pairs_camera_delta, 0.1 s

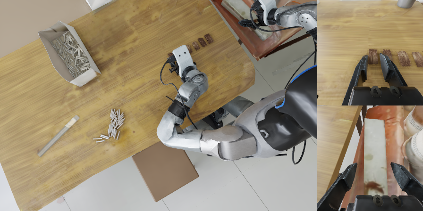R 348 -351 794, -45 -37 82, 74 -66 11, 76. L 57 -181 769, -42 -62 66, 86 -50 7, 25. Camera 742, -1 -15 -99

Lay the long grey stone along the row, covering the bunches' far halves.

R: position x=+0 y=+0 z=+5 rotation rx=+0.2 ry=+0.1 rz=+0.1 grip=-42 | L: position x=+2 y=+1 z=+3 rotation rx=-0.8 ry=+0.5 rz=+0.5 grip=-1
